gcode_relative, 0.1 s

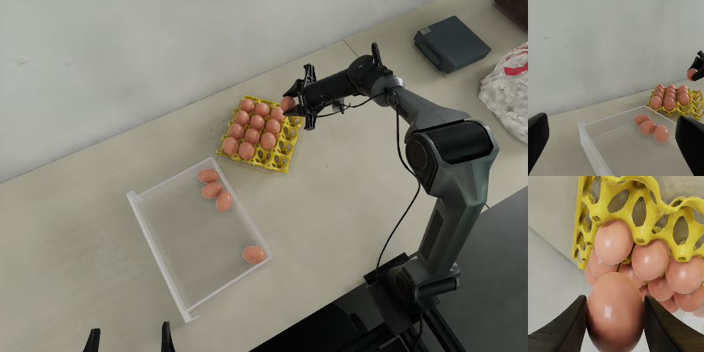R 504 -281 128, 49 50 -71, -85 47 -26, 42. L 167 205 247, 92 -39 -2, -39 -91 -11, 99. Camera 117 -13 755, 35 -17 -92, -46 -89 -1

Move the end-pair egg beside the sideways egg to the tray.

T1 G91 G1 X-1.6 Y-7.3 Z-3.2 A1.5 B2.0 C-2.7 S36.5
